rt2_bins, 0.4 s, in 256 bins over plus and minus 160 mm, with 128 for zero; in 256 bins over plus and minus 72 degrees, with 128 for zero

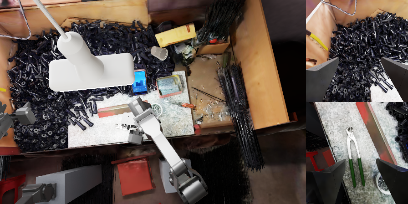R 269 -132 94, 16 33 -93, 94 -33 4, 61. L 353 298 287, 77 -3 -63, -2 -100 2, 86. Camera 133 -200 1006, 24 -3 -97, -11 -99 0

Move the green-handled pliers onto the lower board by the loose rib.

0 122 142 110 127 132 141 73 128 128 128 128 128 128 0
